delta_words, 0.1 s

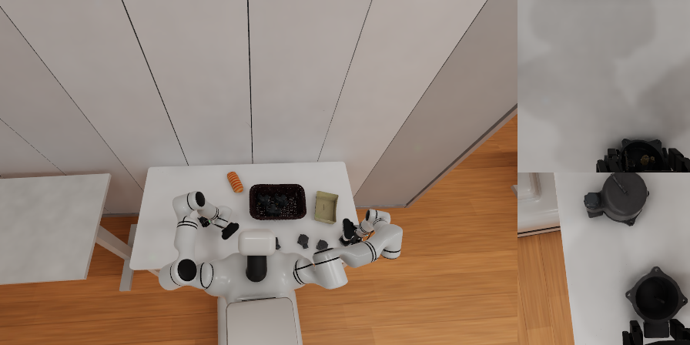R 489 1415 439, 0 100 1, 5 -1 100, 41. L -259 1407 547, -34 89 32, -70 -1 -71, 62. Camera 1444, 0 86 51, 100 0 0

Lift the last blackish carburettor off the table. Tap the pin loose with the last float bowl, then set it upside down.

R down 4 tipaway 0 close 41 L left 1 down 3 away 2 tipaway 0 close 40
